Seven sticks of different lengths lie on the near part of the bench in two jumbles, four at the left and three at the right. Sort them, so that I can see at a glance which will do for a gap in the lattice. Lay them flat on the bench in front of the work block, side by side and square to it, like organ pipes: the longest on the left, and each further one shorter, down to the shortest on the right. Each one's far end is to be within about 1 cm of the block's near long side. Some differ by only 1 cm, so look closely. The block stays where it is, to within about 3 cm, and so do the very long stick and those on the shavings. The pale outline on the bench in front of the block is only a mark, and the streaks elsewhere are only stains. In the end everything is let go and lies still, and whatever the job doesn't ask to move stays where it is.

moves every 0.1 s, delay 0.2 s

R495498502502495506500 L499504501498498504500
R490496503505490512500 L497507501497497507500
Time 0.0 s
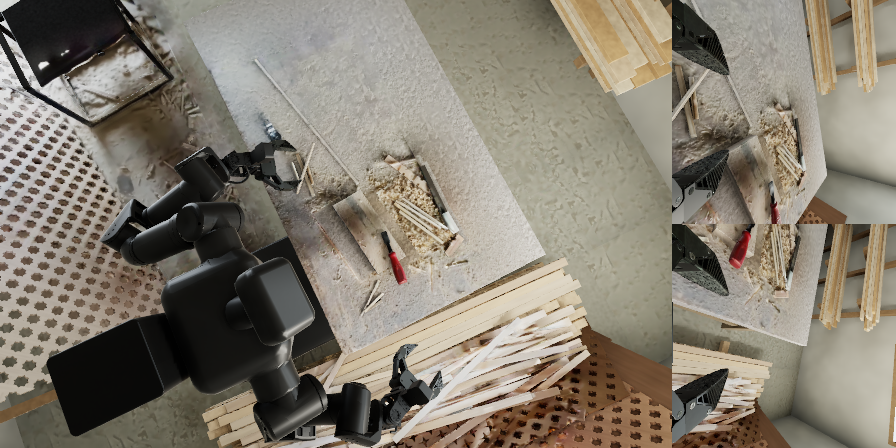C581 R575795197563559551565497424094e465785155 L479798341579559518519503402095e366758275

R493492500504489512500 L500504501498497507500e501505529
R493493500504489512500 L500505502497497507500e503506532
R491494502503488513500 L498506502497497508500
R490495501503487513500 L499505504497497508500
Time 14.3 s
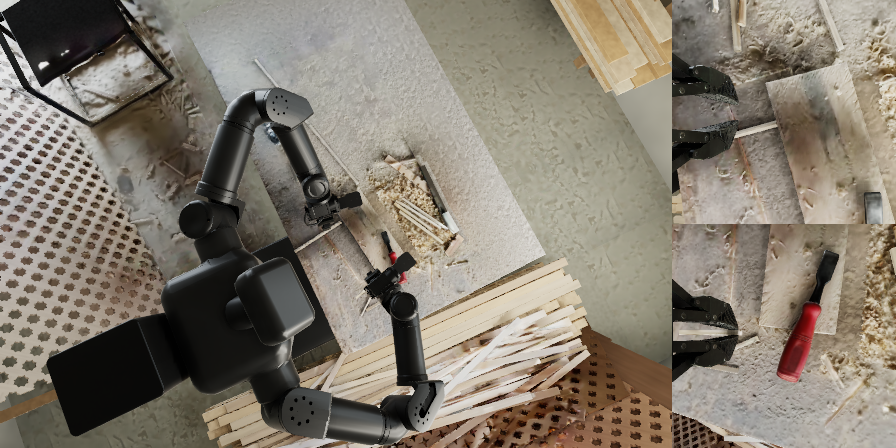C581 R535838248500600499563499423008e543748171 L490842305500600500522500402024e458713353

R489501517500501500493 L487499525500518500500
R489501517500502500493e503497517 L487499525501519500500
R489502517e504494518 L486499524501519500500
R491501517500501500493 L487499524501519500500
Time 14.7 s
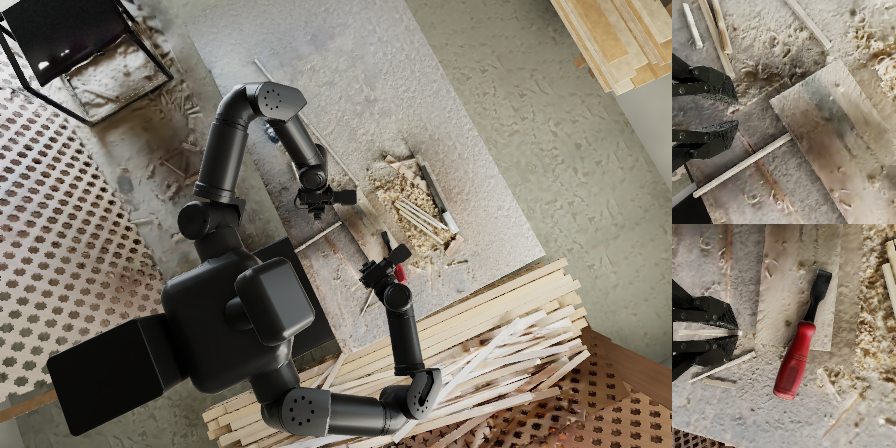C581 R531838255500600499561500420008e544749177 L485841315500600500493500400024e454709355

R491501518 L486499523500519500500
R490502517500501500493 L485499522500519501500
R489502517500502500493 L485499522500519501500
R489503517e501496519 L486499522500520500500
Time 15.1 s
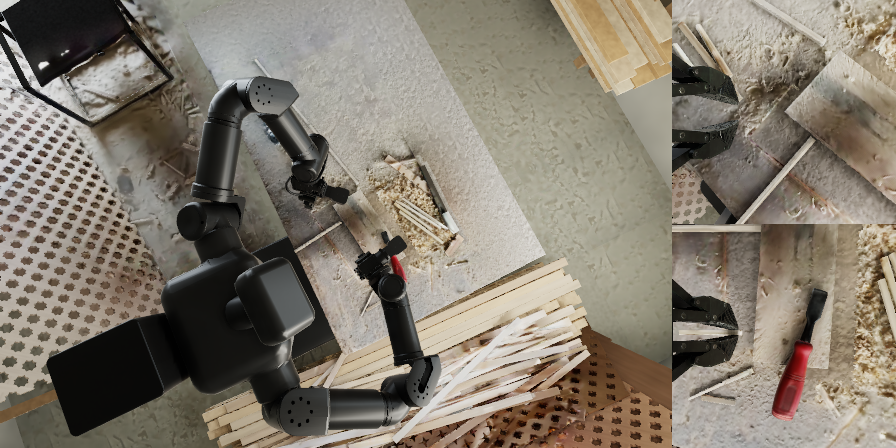C581 R528838262500600500559500420008e544749184 L480841324500600500464500407024e449706356

R489504517500502500493e502493520 L485499522500519500500
R492503517 L484499521500519500500
R491504517500501500493 L484499522501519500500
R490506517 L484499521500519501500
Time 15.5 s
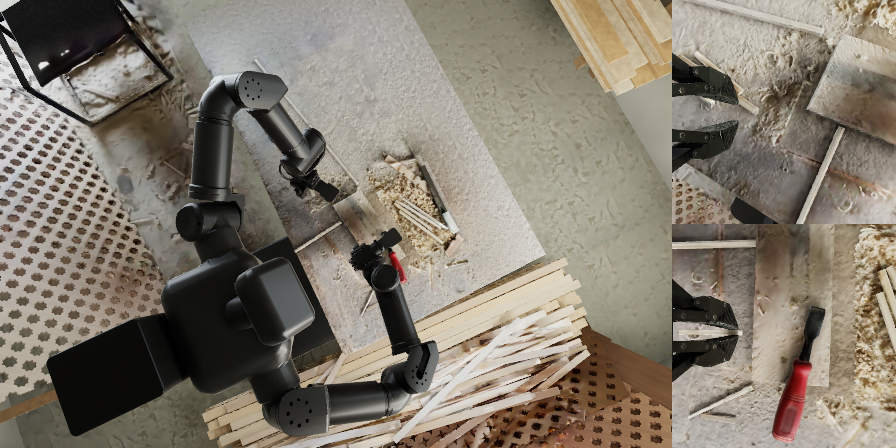C581 R524839268500600500557499418008e543749190 L475841333501600500438500422024e443703357

R490508516500502500493 L485499521500519501500
R492511513e497499516 L485499521500517500500
R495512509e498498513 L486499518500514500500
R500510506500501500493 L489500515501511501500
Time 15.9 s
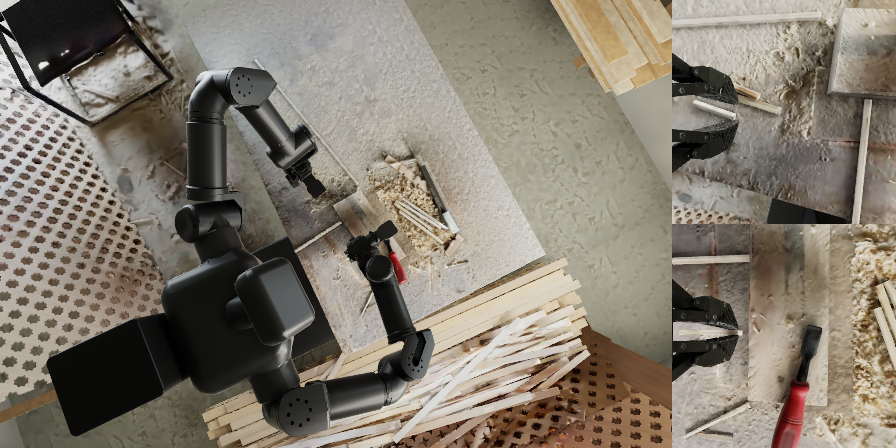C581 R520842274500600500555500417008e542750196 L470841342501600500418500443024e439699357

R500508504 L492501513501509501500
R500509501 L493502510500508500500e496497500
R500508501 L494502509500506500500e495499500
R500507501 L495501507500504500500
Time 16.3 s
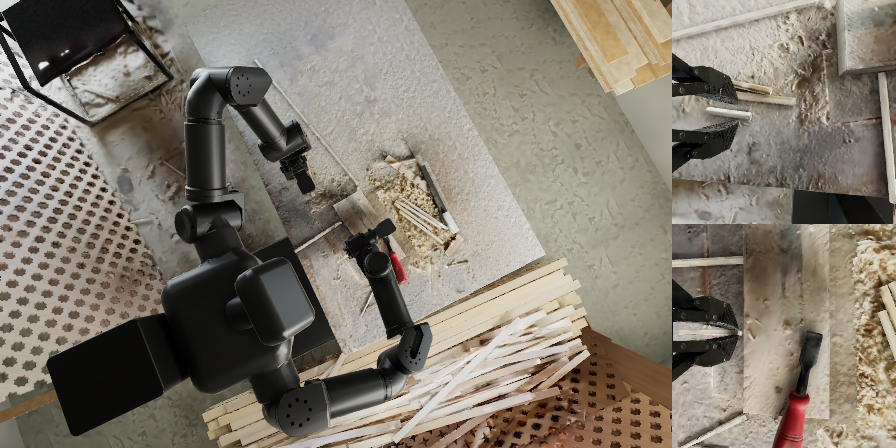C581 R520845276500600500554500416008e541750199 L467842346500600500410500456024e437696356

R500505501 L497501506500503500500
R499505500e500497504 L497501506500503500500
R499505501e500497505 L497501506501503500500
R501504501 L496501506501503500500
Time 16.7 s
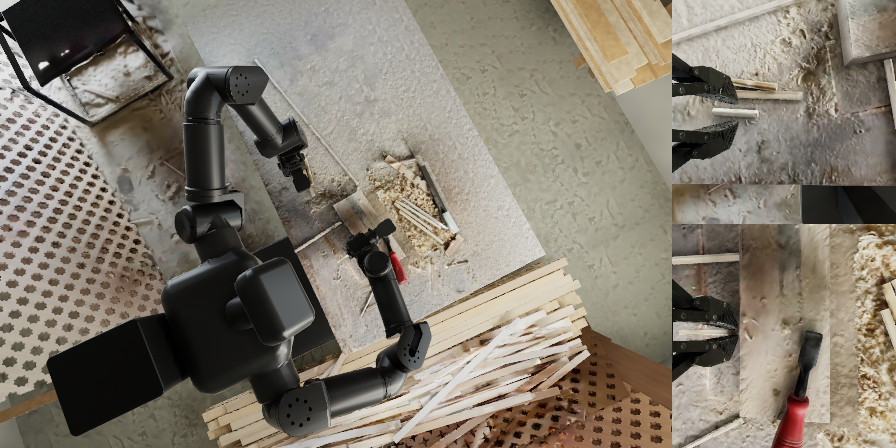C581 R520848276499600500554500416008e541750200 L465842348500600499408500461024e437696356

R501503501 L497501504500503500500
R500502500 L498501503
L500500502
hold
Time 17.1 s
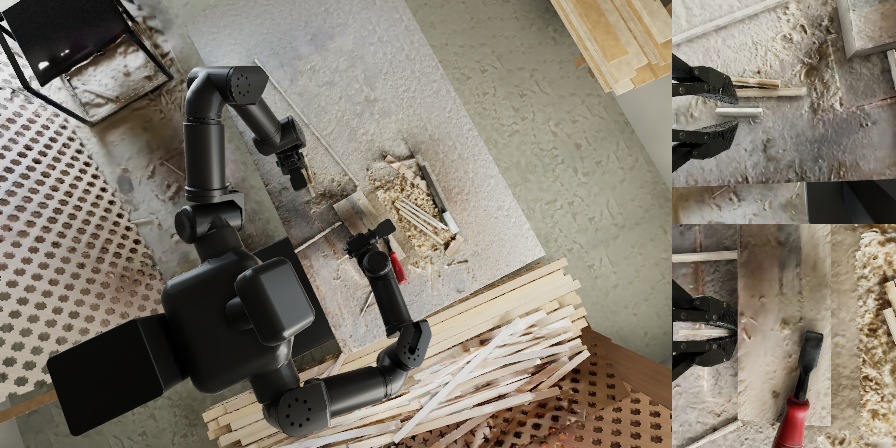C581 R521848276500600500554500416008e541750200 L464843350500600500407500465024e437696356

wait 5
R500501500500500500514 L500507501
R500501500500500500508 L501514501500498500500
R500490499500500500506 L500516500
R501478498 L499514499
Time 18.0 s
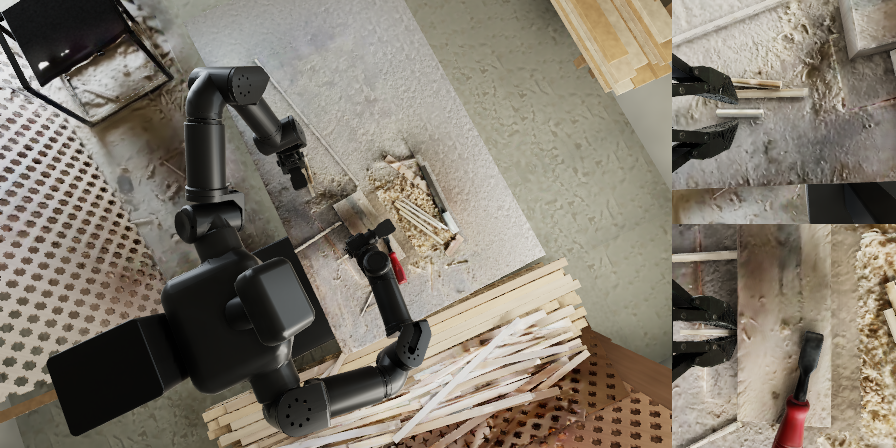C581 R521849276500600500554500416014e541749200 L465845350500600500407500464024e437697356

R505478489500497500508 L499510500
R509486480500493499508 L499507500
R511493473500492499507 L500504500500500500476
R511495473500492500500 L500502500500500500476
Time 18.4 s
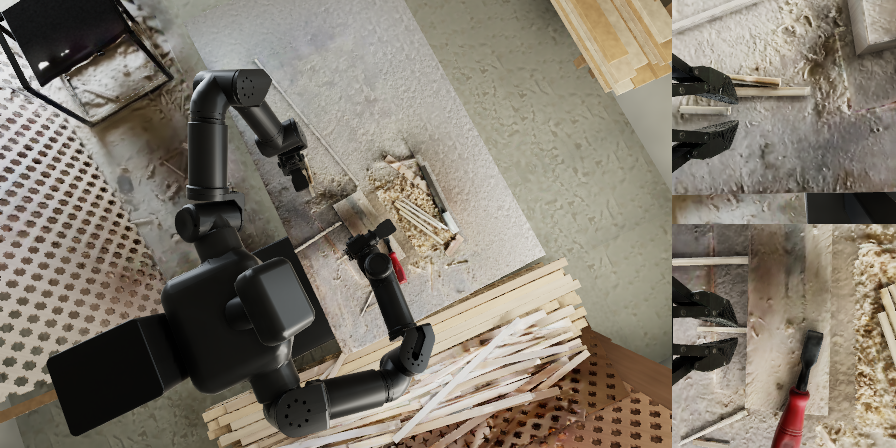C581 R521842272500600500559500419020e544746196 L464849350500600500407500463024e438701357

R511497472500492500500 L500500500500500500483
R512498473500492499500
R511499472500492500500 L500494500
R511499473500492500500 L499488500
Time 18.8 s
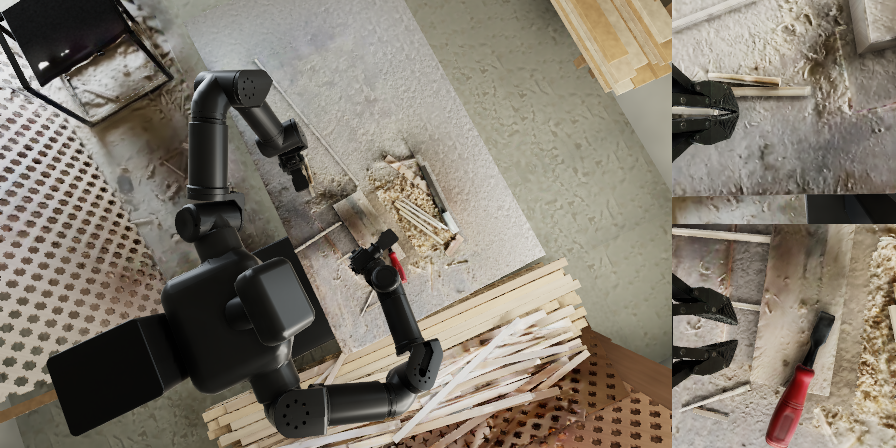C581 R524841261500600500569500427022e546743188 L465849350500600500407500463000e438701357

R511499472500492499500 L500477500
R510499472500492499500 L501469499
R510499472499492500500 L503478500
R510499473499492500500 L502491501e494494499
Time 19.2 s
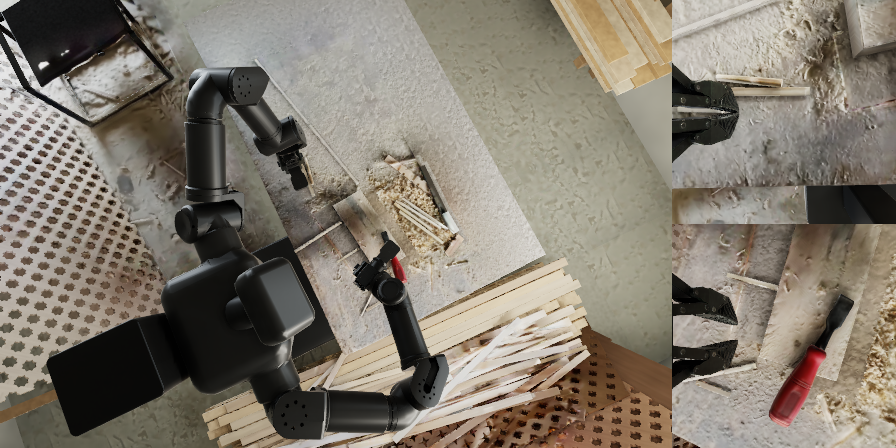C581 R528841251500600500577500436022e548739180 L464842350500600500407499463000e436697356

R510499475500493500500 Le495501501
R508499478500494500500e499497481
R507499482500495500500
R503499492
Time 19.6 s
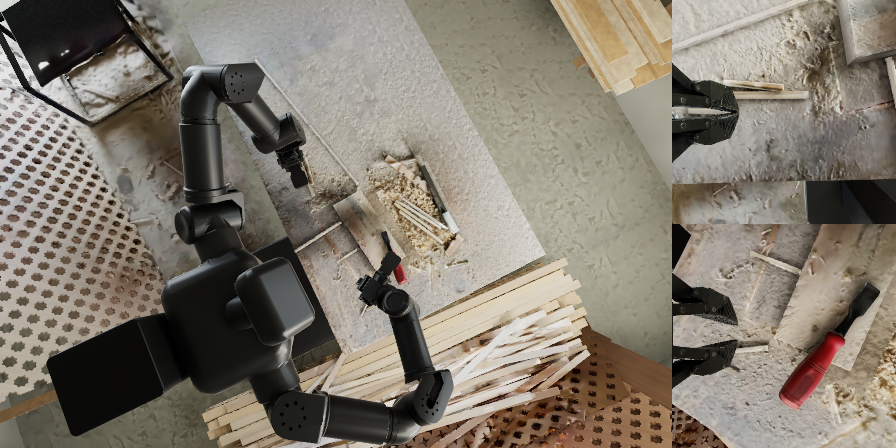C581 R531841240500600499584500446022e548737174 L465839351500600500407500463000e435693355

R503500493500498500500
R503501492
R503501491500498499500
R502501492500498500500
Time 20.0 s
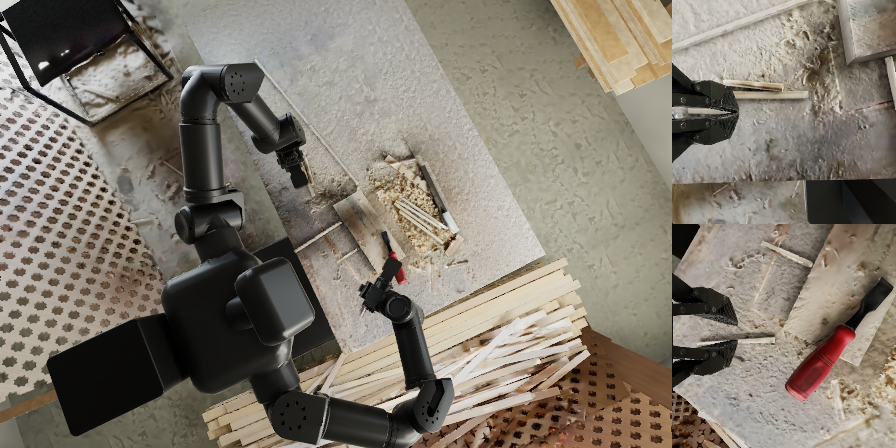C581 R532841237500600500586500449022e548736170 L465839350500600500407500463000e435693355

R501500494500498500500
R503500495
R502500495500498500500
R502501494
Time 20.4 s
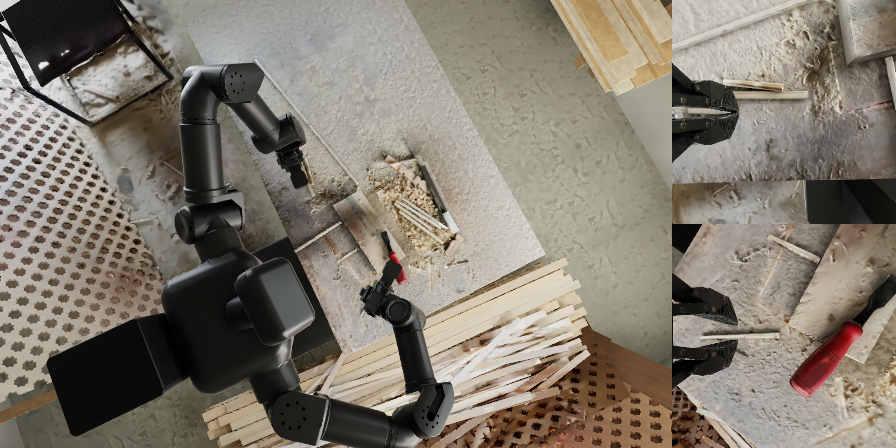C581 R533842235500600500587500451022e548736168 L464839350500600500407500463000e435693355

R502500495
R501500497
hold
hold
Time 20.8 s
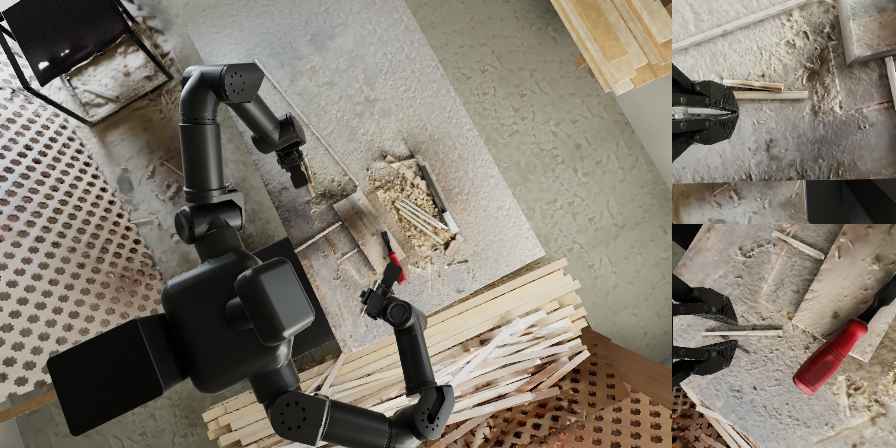C581 R533842233500600500588500452022e548736167 L464839350500600500407500463000e435693355

hold
R501506499500499500500 L499500504500500500525
R501513499 L497500508500500500525
R500516499 L497500511501500500521
R498514500 L497500511501500500509
R499510501 L497500511
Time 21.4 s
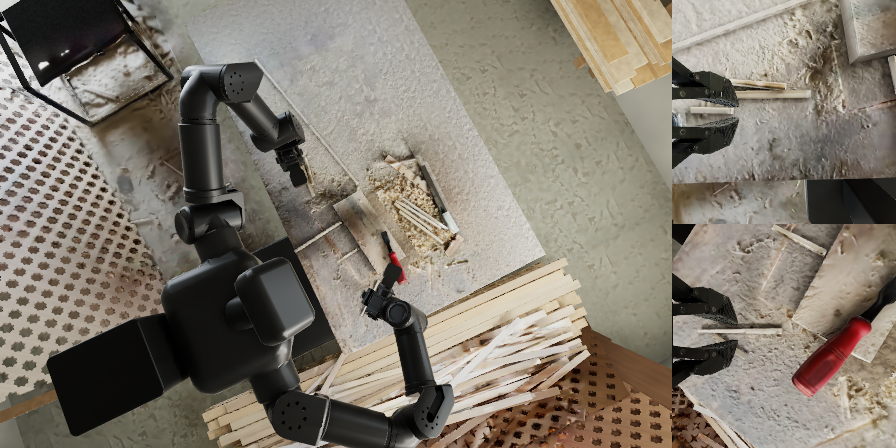C581 R534846233500600500588500453022e548737168 L463839353500600500407500463022e434693355

R499507500 L497500512
R500504500500500500478 L497500512
R499502501500500500478 L497500511
R500500501500500500484 L496500511
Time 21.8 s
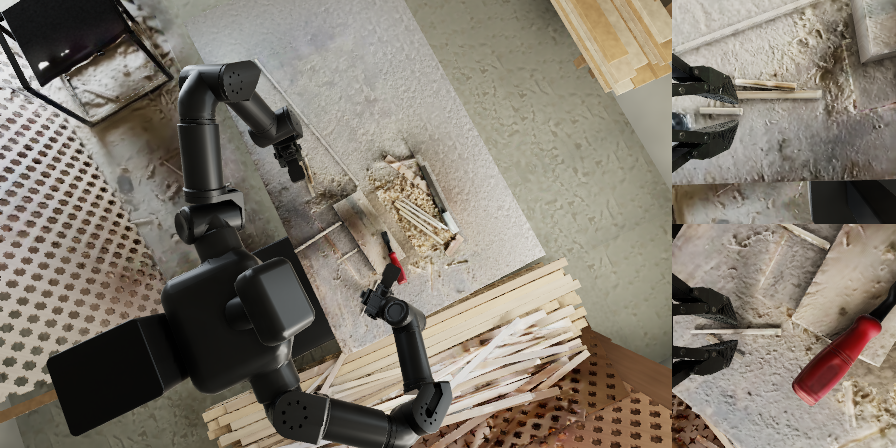C581 R534849233500600500588500453017e547738169 L462839357500600500407500464025e433692355

L497500511
R500496501 L497500512
R500492501 L497500512
R500485501 L497501511
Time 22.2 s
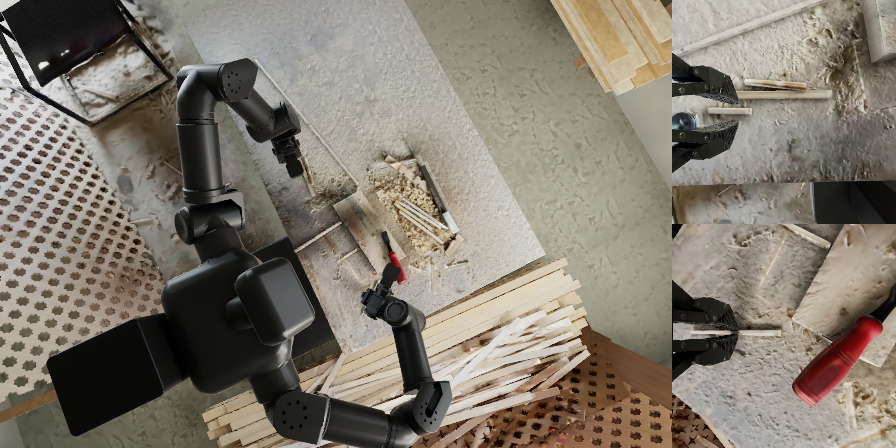C581 R534849233500600499588500453005e547738169 L461839361500600500407500464025e432692355

R501481500 L497501509
R502484501 L498501507
R502488501 L497502508
R501491501 L498504509
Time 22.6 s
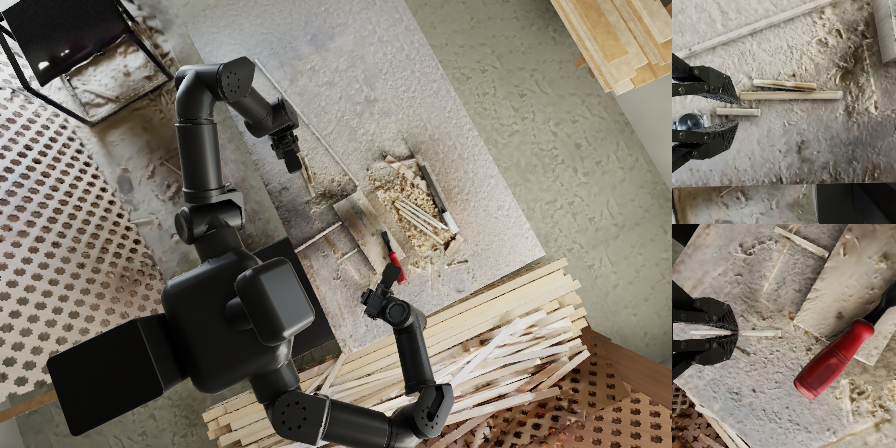C581 R533843233500600499588500453005e548736168 L459840364500600500407500463025e431693355

R501492500 L497505508
R501493500 L498504506
R501494500 L499502505e494504501
R501495501 L499502505e494504501
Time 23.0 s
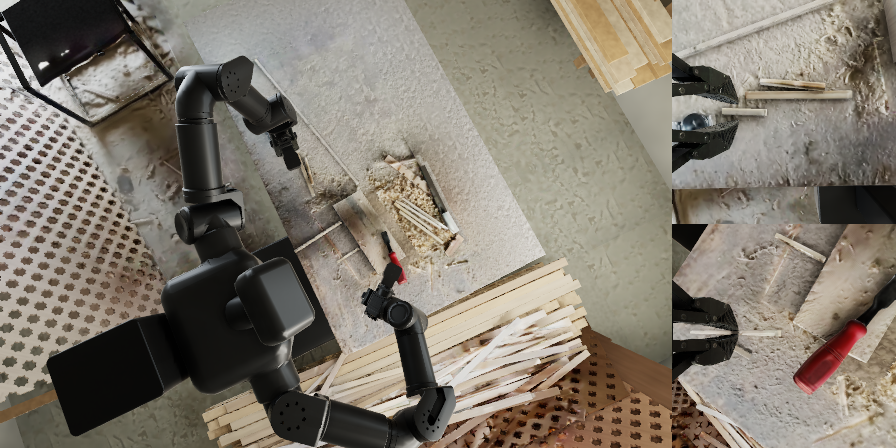C581 R533840233500600499588500453005e548734167 L458841367500600500407500463025e431694356

R501495501 L500502505
R501495500e499502497 L500502505
R501496500e499502496 L499502503
R499498500 L500501502
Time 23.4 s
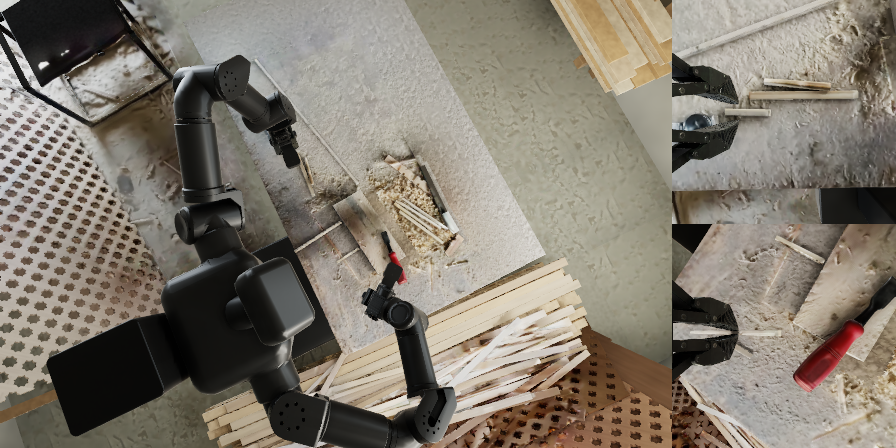C581 R534839233500600499588499453005e548734167 L458842369500600500407500463025e429695356

hold
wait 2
R492499509500503500496 L500508500
R484500519500506500496 L501515500
R478500525501506501496 L499516500
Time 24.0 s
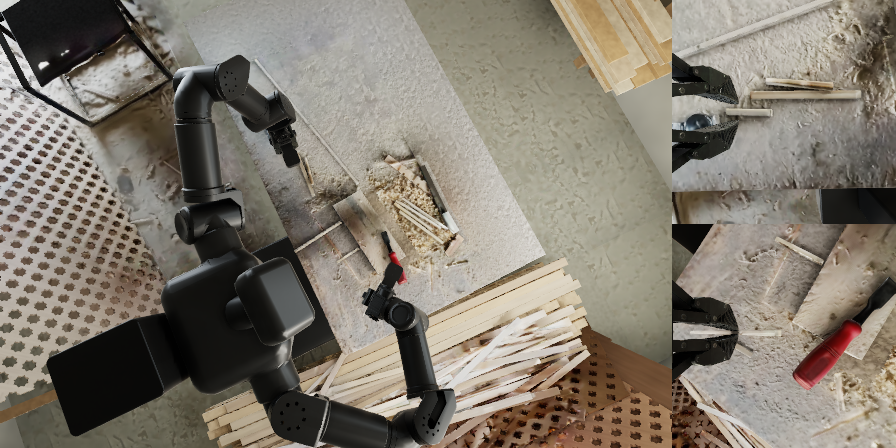C581 R534838234501600499587499451005e548735167 L458843369500600500407500463025e429697357

R478500524501506501496 L500513500
R479500524500506500496 L500510501
R478501524500506500496 L500507500
R477500525500506501496 L500503501500500500475
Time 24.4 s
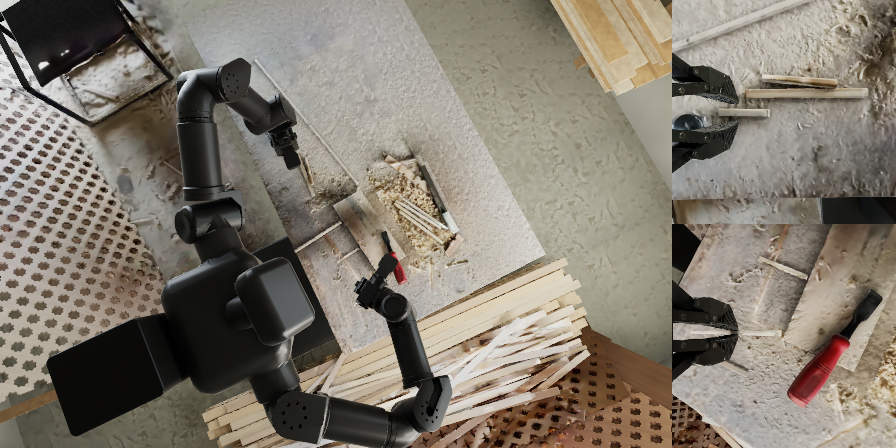C581 R526838243501600499582499442005e548739173 L458849369500600500407500463025e429702358

R477500524500506501496 L500501501500500500475
R479500525501506500496 L501500501500500500483
R480501525500506500496 L500500500500500500491
R479501525500506501496 L500496500500500500491
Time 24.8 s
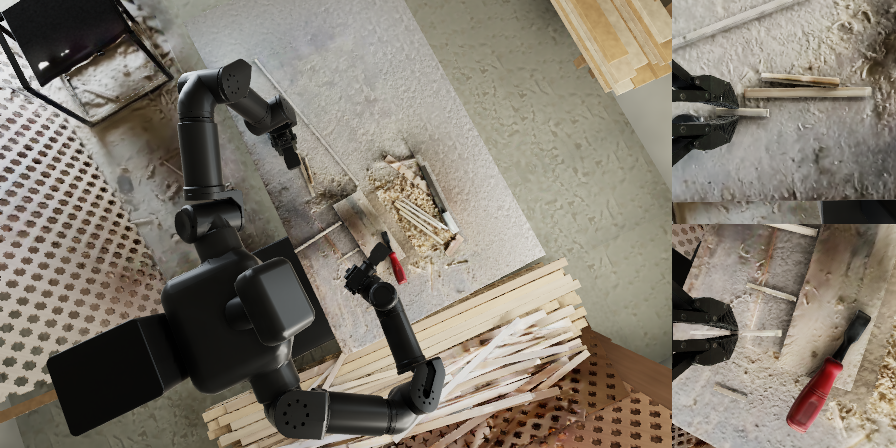C581 R518838253501600500576499434005e546743181 L458849369500600500407500463010e429703358

R480500526501506501496 L500492500500500500491
R480501525500506501496 L501484500
R480501525500507500496e494504527 L502479500
R479502526500507500496e494502528 L502478501
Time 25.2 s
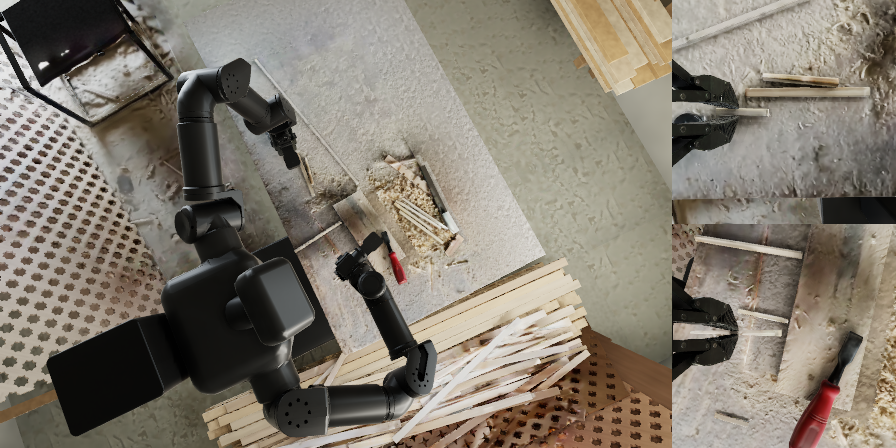C581 R511838262500600500569500428005e544747189 L457847369500600500407500463010e429700357

R481503525500505500496 L501478501
R482505524500506500496 L500487500
R482506522500506500496 L501495500
R486504515500504500496
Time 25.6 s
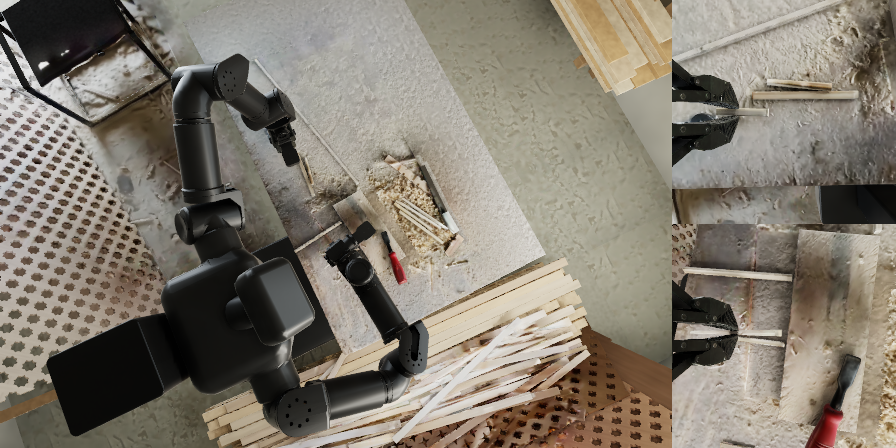C581 R504839272500600500561500421005e541750199 L458839369500600500407500463010e429694356

R491507512500503500496e496498515
R495510511500504500496e496497514
R497510510500503499496
R496508508500502500496
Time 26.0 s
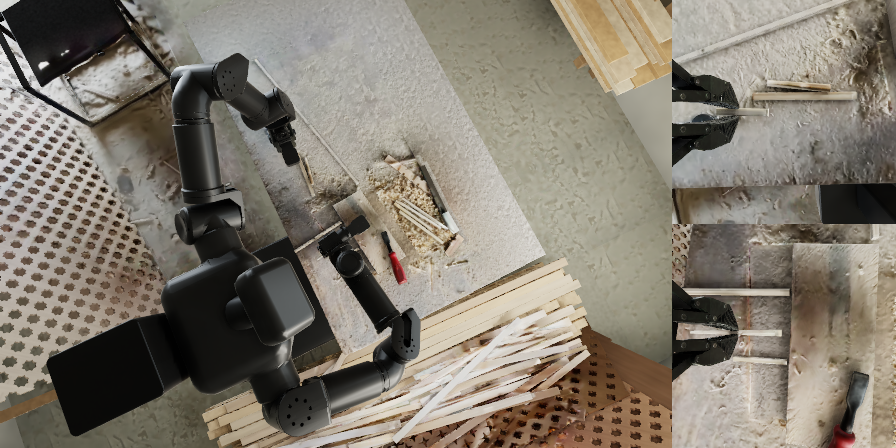C581 R500842278500600500556500417005e538752205 L458839369500600500407500463010e429693355

R497508504
R500508502
R501507501
R500506501
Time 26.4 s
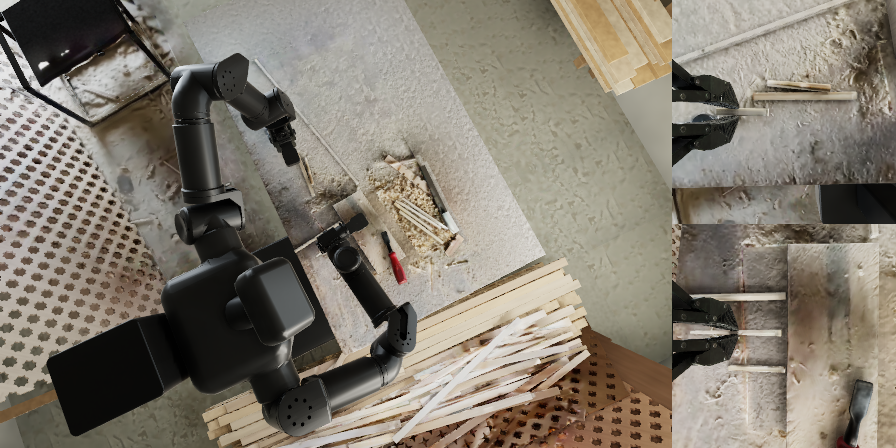C581 R499845280500600499555500416005e537752207 L458839369500600500407500463010e429693355

R500506501
R500506501
R501506501
R500504501
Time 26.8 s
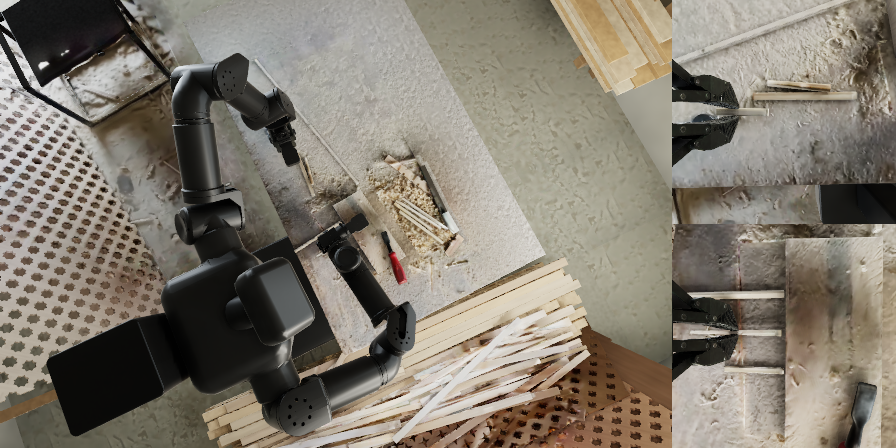C581 R500847280500600499555500416005e536753208 L458839369500600500407500463010e429693355

hold
hold
hold
hold
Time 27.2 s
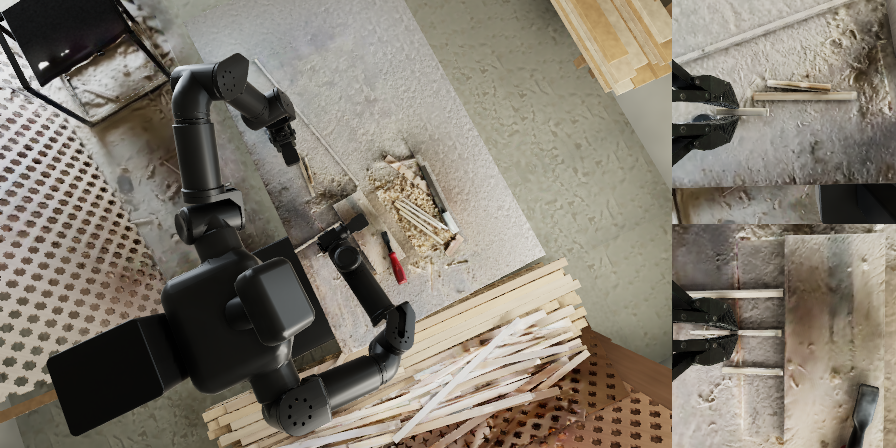C581 R500848280500600499555500416005e536753208 L458839369500600500407500463010e429693355

R500500500500500500514 L505500489500495500491
R500500500500500500508 L511500479500490500491
R500493500500500500506 L517500471499489499491
R500486500 L517500470499489499491
R503483498 L516500469499489499491
R506485495 L516500470499489499491
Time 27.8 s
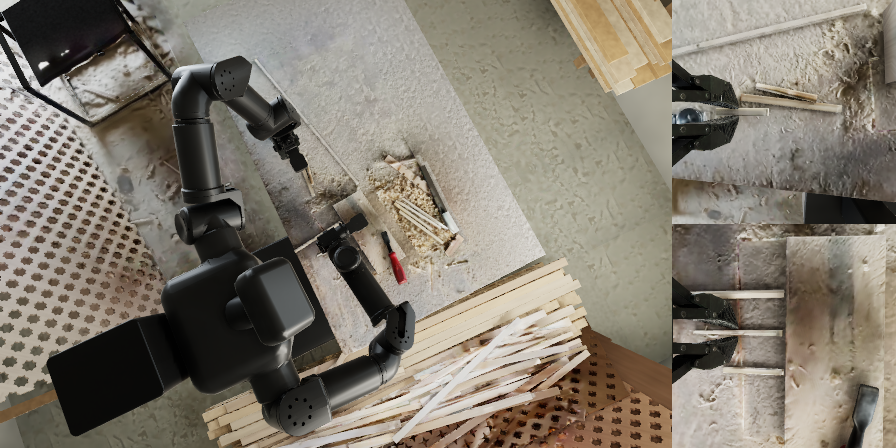C581 R499846280500600499555500417012e537753207 L462839360499600501414500448010e429694356

R509490490500501500512 L516501470499489499491
R511493487500502500512 L516501470500489499491e496520505
R512495485500502500510 L516500470499489499491e498522505
R512496485e510488488 L518500469499488499491
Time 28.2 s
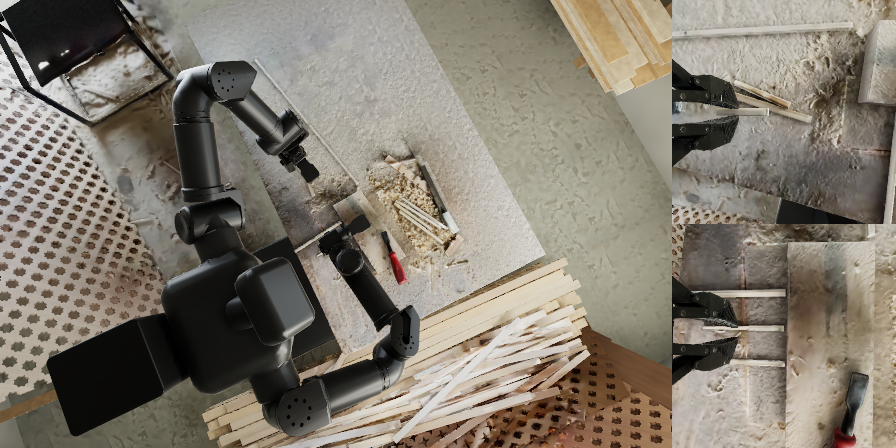C581 R501842277500600500555500416020e539750204 L467839350500600501425501434010e430699357

R512497486e510486489 L518500472500488500491
R513498485 L517501471499489500491
R512498485 L517501473499490499491
R511499485 L516501475500489499491
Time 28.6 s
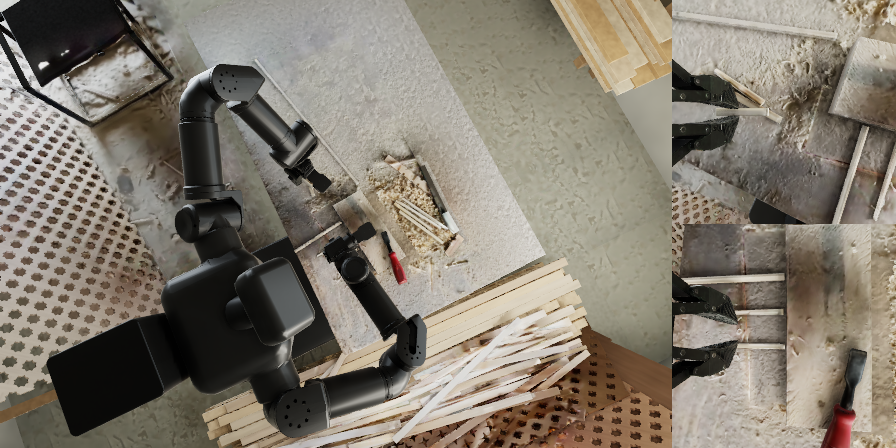C581 R506841271500600500554500416024e543747199 L473839338500600500438500421010e434705358

R512499486 L516501475500489500491
R512499485 L516502474500489500491
R512499485 L517502474500489500491
R511500485500501499500e506489488 L516501474500489500491
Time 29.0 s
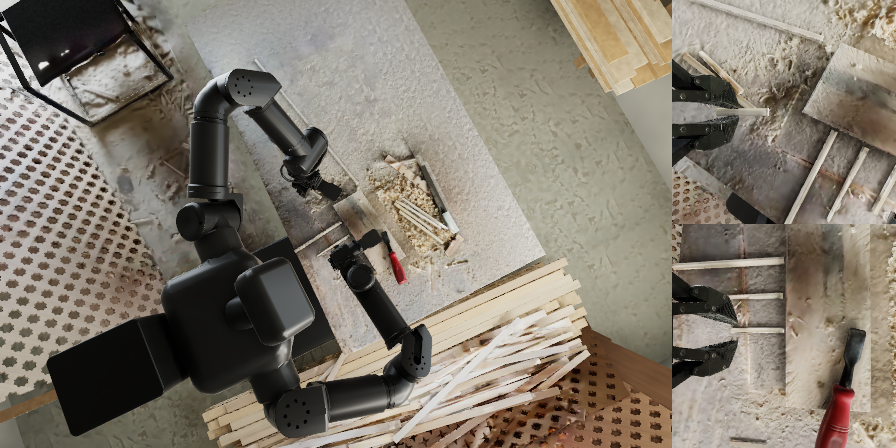C581 R509841266499600500554500416024e545745193 L479839327500600500452500412010e443708357

R511500485e506488489 L517501475500489499491e518510496
R512499485 L516501475500488500491e516511496
R512498485 L516501474499488500491
R511499485 L518501474500489499491
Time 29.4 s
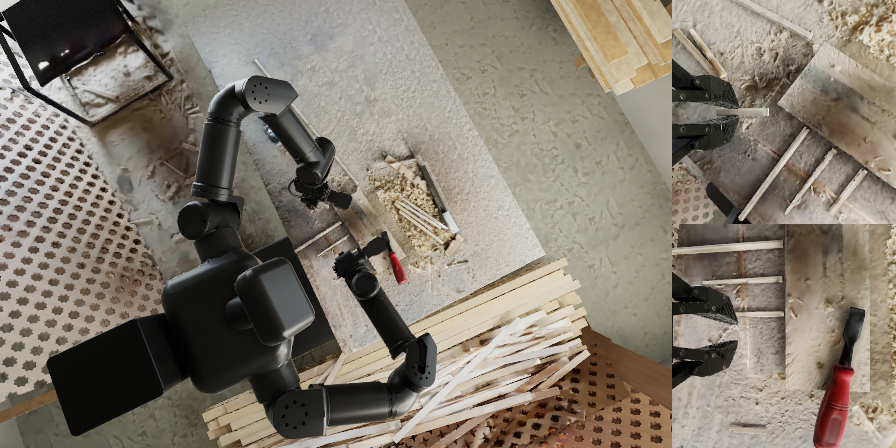C581 R513841260500600500553500415024e547742188 L485839317499600500469500405010e451711356

R511499485500501500500 L516501474500488499491
R511499485 L516501474500488500491
R511499485 L516501475500488500491
R511499485 L517501474500489499491
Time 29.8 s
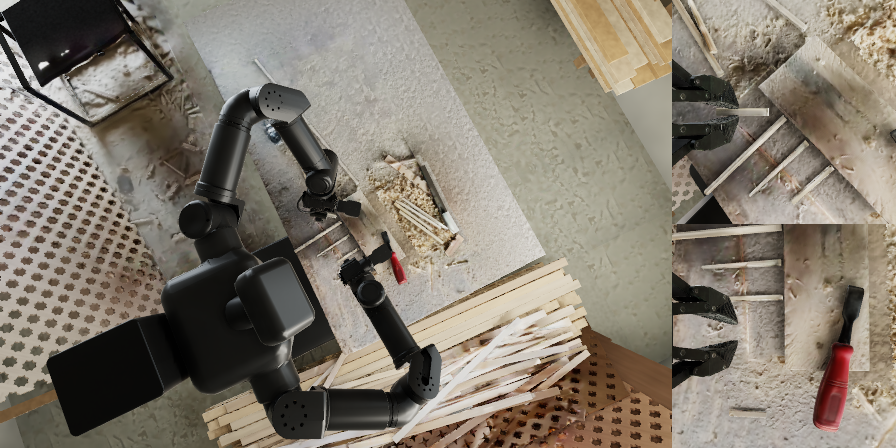C581 R517841254500600500553500415024e548740182 L491839306499600500486500401010e458714353

R512499485 L515501473500489500491
R512499486 L515501473499488500491
R512499486500501500500 L516501474499488499491
R511499485 L515501474500488500491
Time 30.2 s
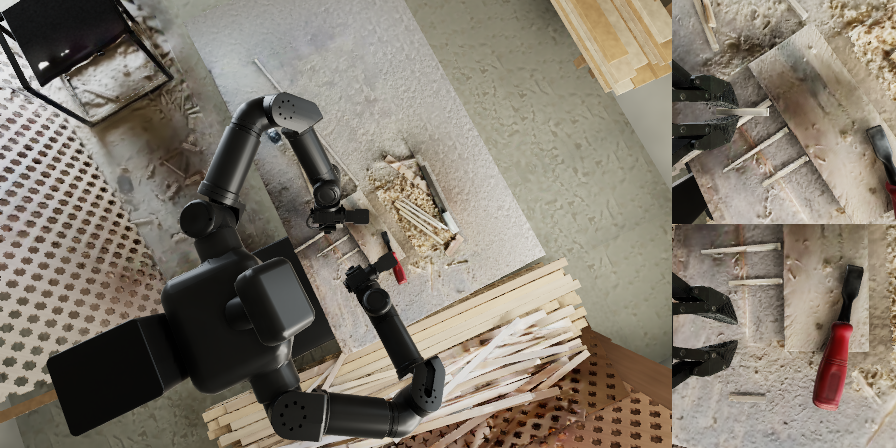C581 R521841249500600500553500415024e548738176 L497839295499600500503500400010e466718350

R511499485 L515501473500488500491
R511499485 L517501473500488499491
R511499486500501500500 L516501473500488500491
R511499485 L515502472500489500491
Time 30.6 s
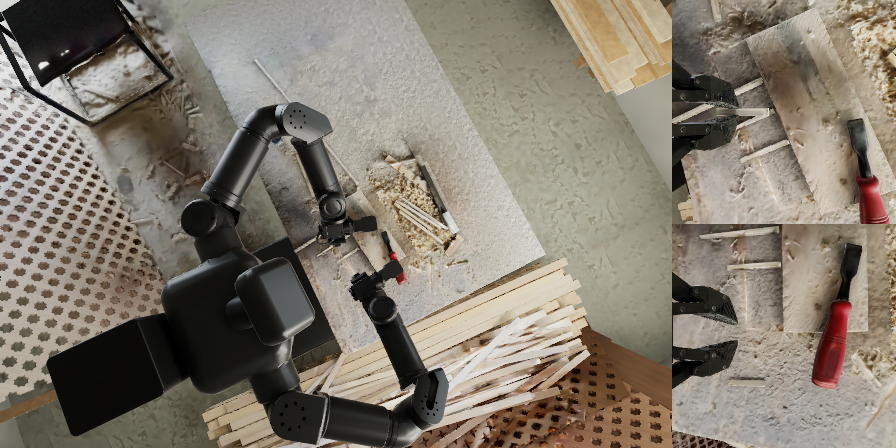C581 R525841243500600500552500415024e548736171 L503839285500600501521501402010e472722345

R511499485 L516503473499488499491
R511499485 L515503473499488500491
R511499486500501499500e496500483 L515505474500488500491
R511499486e496500483 L515506473500488499491
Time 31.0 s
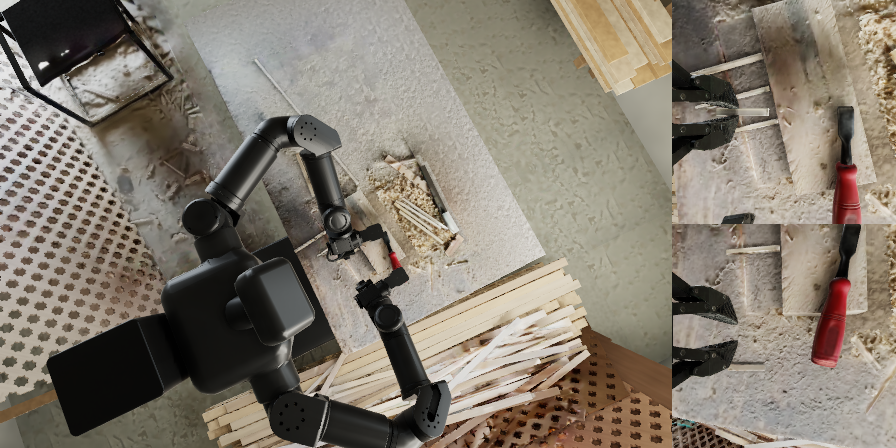C581 R529841237499600500552500415024e548734165 L509840274499600500538501407010e478728340

R506500491 L508505483500493500491e504519491
R506499492 L506508488499494500491e500520493
R506499492 L508512490499492500491
R508499491 L508513490500492500491
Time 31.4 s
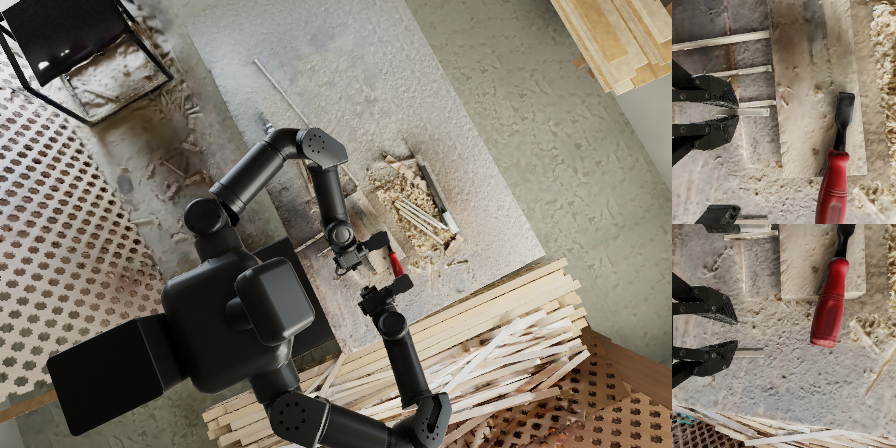C581 R532841233500600500552500414024e547734161 L513842267500600500549500413010e482734335

R505500494 L505507493500495500491
R506501494 L502506498
R506502493500501500500 L502506501e496510500
R507501492 L502507501e495510500
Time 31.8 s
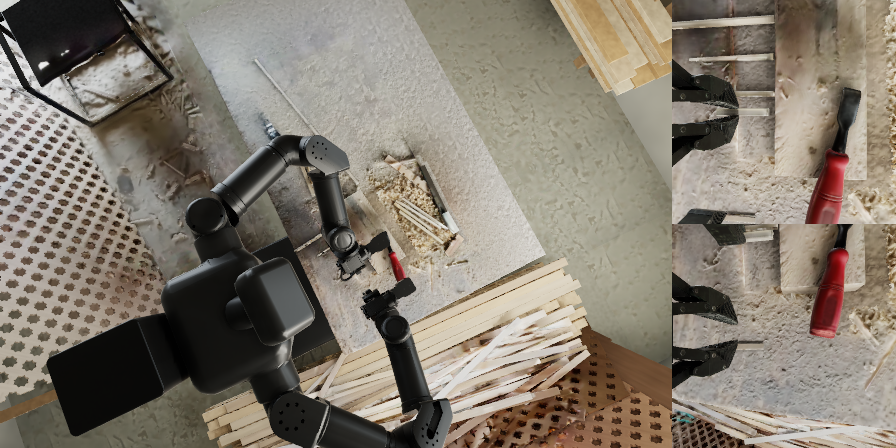C581 R534841231500600500552500414024e546733158 L515845264500600500555500416010e482739332

R506501493 L501506500
R505501495 L501505501
R505501495 L502504501
R504501495 L501504501
